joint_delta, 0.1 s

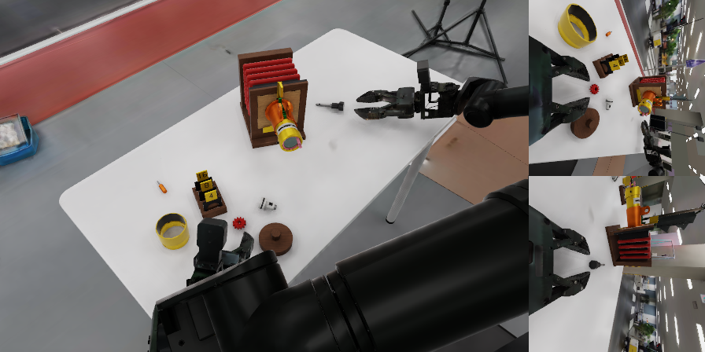R joints -6 -39 28 -63 -36 -22 22, 515 -299 31, 83 46 -31, 49 -87 3, 44. L joints 114 120 49 -70 72 -41 -22, 441 274 34, 50 -71 -51, -82 -58 0, 43. Camera 73 535 789, 45 -44 -77, -70 -71 0

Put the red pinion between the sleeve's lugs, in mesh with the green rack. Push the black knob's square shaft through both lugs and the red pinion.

R506508477506494515522499 L500500500500500500500499
